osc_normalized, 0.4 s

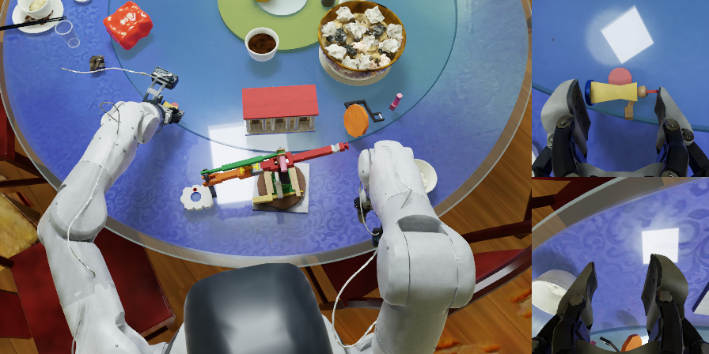R 355 -284 106, -14 -11 -98, 0 99 -11, 47. L 695 275 45, 61 -17 -77, -39 -92 -11, 69. Camera 58 -22 1139, 36 1 -93, 1 -100 -1

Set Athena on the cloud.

[0.000, 0.000, 0.000, 0.000, 0.000, 0.000, 0.25, -0.004, 0.002, 0.058, 0.002, 0.004, -0.002, -0.04]
